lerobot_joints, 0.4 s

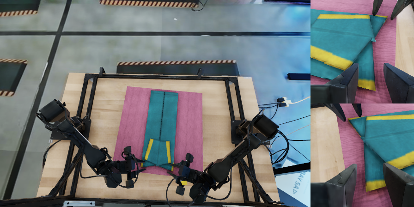R joints 44 111 68 -11 50 45, -213 -50 121, 29 81 -52, 95 -32 1, 29. L joints -44 99 52 3 -44 -33, -200 82 123, 14 -85 -51, -99 -15 -3, 28. Camera -304 27 1034, 43 0 -90, 2 -100 0
{"right_j1.pos": 44.4, "right_j2.pos": 111.0, "right_j3.pos": 68.1, "right_j4.pos": -10.9, "right_j5.pos": 50.3, "right_j6.pos": 45.4, "right_grip.pos": 37, "left_j1.pos": -43.7, "left_j2.pos": 98.7, "left_j3.pos": 51.5, "left_j4.pos": 2.7, "left_j5.pos": -44.1, "left_j6.pos": -32.8, "left_grip.pos": 35}

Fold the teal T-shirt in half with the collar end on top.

{"right_j1.pos": 44.3, "right_j2.pos": 111.8, "right_j3.pos": 66.9, "right_j4.pos": -8.5, "right_j5.pos": 50.0, "right_j6.pos": 44.9, "right_grip.pos": 36, "left_j1.pos": -43.6, "left_j2.pos": 99.8, "left_j3.pos": 50.2, "left_j4.pos": 5.3, "left_j5.pos": -44.0, "left_j6.pos": -32.7, "left_grip.pos": 35}
